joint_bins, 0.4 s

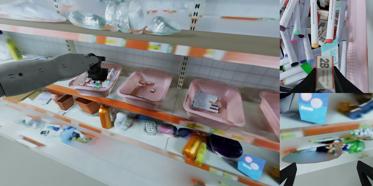R joints 5 -8 1 97 0 -40 -1, 600 -278 -201, 79 -8 -61, 1 -99 14, 89. L joints 59 90 -66 -95 121 36 -46, 578 677 116, 50 36 -78, 51 -86 -7, 25. Torso joints -43. Base. Head 33 36. Camera 112 80 546, 66 45 -59, 57 -82 1

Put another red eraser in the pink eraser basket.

128 128 128 128 128 128 128 253 129 135 128 115 130 123 128 0 128 128 128 128 128 128
